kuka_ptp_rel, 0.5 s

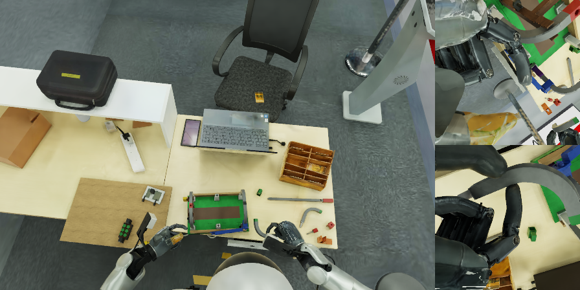R joints -20 -49 52 -124 9 -9 33, 284 -149 180, 3 68 -74, 99 11 14, 10, tips 29 116 121, 18 133 132, 2 107 74, -19 110 78, -39 109 74. L joints 5 31 -22 -108 55 -11 12, 277 169 206, 0 -95 31, -67 23 71, 32, tips 55 -111 116, 59 -150 129, 28 -105 68, 7 -114 72, -12 -119 68. Camera 74 43 1320, 46 1 -89, 5 -100 1

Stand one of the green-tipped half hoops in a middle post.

R: PTP_REL {A1 -1.16, A2 6.25, A3 -1.64, A4 -5.78, A5 -0.78, A6 1.20, A7 1.38}
R: GRIP(0.0)
L: PTP_REL {A1 -1.18, A2 0.21, A3 -0.90, A4 -1.69, A5 -11.27, A6 -1.32, A7 -5.66}
L: GRIP(29.4)
